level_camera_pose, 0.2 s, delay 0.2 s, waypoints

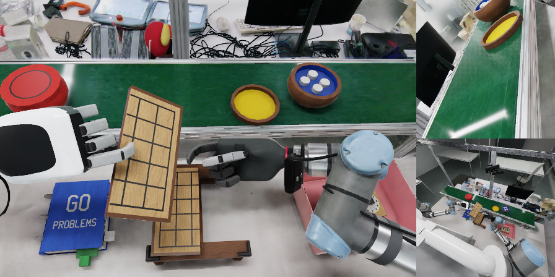R 4 520 265, -80 -57 -19, -59 70 41, 45, tips -35 101 204, -32 161 205, -24 122 123, -45 121 109, -64 116 91. L -122 424 237, 77 63 9, 63 -75 -20, 13, tips 40 115 192, 37 144 194, 26 121 120, 47 120 105, 66 113 87. Camera 623, 4 85 53, 100 -5 0
R501630316420443481441570541045t500500500i500500500m500500500r500500500l500500500 L469606309577563509563425480013t500500500i500500500m500500500r500500500l500500500

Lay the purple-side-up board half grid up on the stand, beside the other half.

R501630316420443481441570541053t500501500i500499500 L470609307581553527559430459000
